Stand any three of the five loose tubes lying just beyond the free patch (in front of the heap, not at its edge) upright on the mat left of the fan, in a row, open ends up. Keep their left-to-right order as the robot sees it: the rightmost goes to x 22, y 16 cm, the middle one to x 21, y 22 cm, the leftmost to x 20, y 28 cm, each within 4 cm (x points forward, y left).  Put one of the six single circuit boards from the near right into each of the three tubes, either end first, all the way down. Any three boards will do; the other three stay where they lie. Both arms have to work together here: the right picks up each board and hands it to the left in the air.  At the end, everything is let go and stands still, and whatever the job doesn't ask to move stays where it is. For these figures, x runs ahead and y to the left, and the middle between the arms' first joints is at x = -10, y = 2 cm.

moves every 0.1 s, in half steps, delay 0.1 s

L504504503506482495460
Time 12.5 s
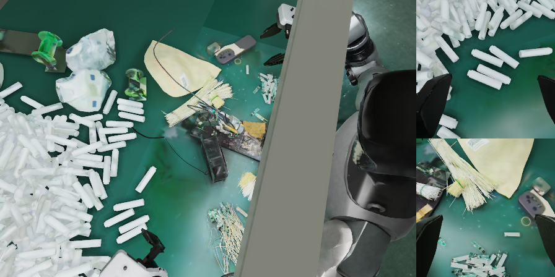C571 R535634358422562497498502600082e597627340 L457638238441562552565499576082e522626213

L507510505515464490460
L504532513523436491460
L497552512523418498475
L500538504513438496487
L489550492493432503500e529548566
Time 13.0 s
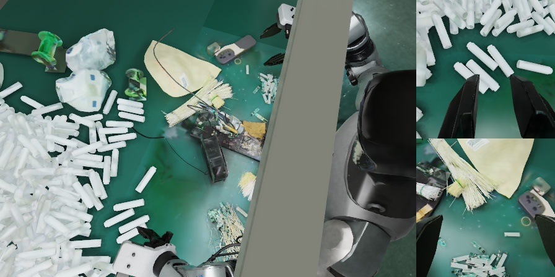C571 R535634358422562497498502600082e597627340 L458646243429559538535483592027e523637227

L479570503481422507500e547548584
L486592536482416500500
L482576513473408495500
L484560499477422489500
L488550494482436486500
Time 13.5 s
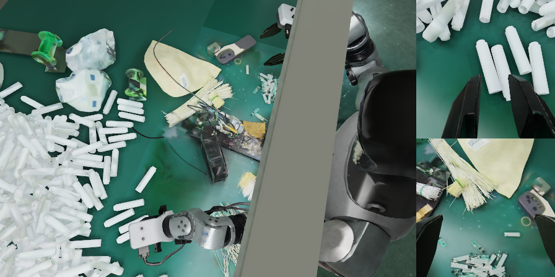C571 R535634358422562497498502600082e597627340 L455664245424563485475494597025e530644248

L493526490489462492500
L498510501495484498500
L499496503
L495490509
L496490511
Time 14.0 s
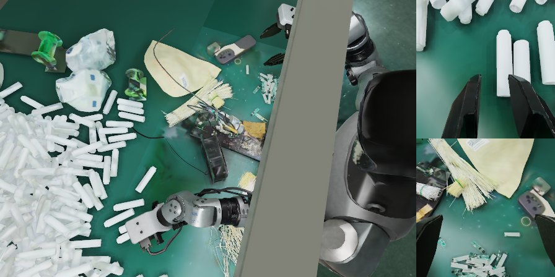C571 R535634358422562497498502600082e597627340 L454670242434566464453500588025e529641255

L494488512
L494488512
L495490509
L497494504
L499496503
